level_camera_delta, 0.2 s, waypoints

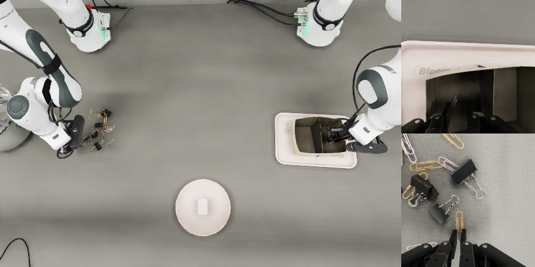R -560 1022 328, 0 100 0, -6 0 -100, 10. L 456 971 316, -21 98 0, -98 -21 3, 26. Camera 1035, -4 94 34, 100 4 0

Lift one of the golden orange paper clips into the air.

R500501503501499500499 L500499502500500500499
